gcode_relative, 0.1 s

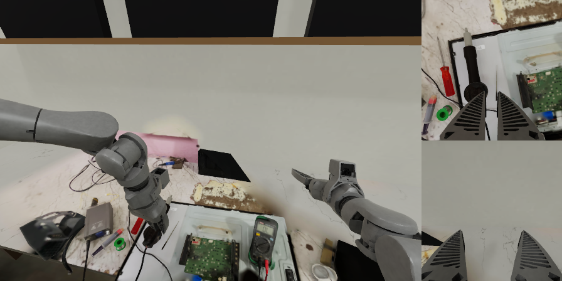R 529 -356 203, 91 -19 -38, -21 -98 0, 119. L 394 191 86, 13 -5 -99, -35 -94 0, 24. Base. Camera 45 23 627, 87 -1 -50, -1 -100 0

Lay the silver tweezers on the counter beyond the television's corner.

T1 G91 G1 X0.0 Y0.0 Z0.0 A0.0 B0.0 C0.0 S119.1
T2 G91 G1 X6.1 Y-2.9 Z-6.1 A0.0 B-0.7 C0.0 S23.7
M100 (base) 0.1 0.0 0.1
